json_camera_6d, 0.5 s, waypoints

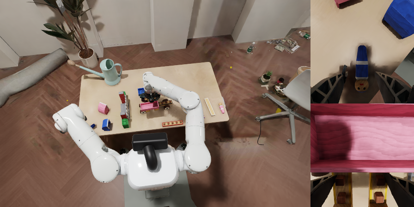R -37 -27 1324, 2 47 88, -98 18 -6, 77. L -513 183 1331, 20 28 94, 73 60 -33, 47. Camera 1304, -2 -46 -89
{"right": {"position": [-0.037, -0.027, 1.324], "rotation": [0.185, 0.868, -0.462, -0.982, 0.175, -0.065], "gripper": 0.077}, "left": {"position": [-0.513, 0.183, 1.331], "rotation": [0.653, -0.753, 0.088, 0.732, 0.596, -0.330], "gripper": 0.047}}

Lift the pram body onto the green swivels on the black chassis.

{"right": {"position": [-0.040, -0.019, 1.340], "rotation": [0.186, 0.867, -0.462, -0.982, 0.175, -0.067], "gripper": 0.071}, "left": {"position": [-0.513, 0.183, 1.331], "rotation": [0.651, -0.754, 0.087, 0.733, 0.595, -0.329], "gripper": 0.046}}
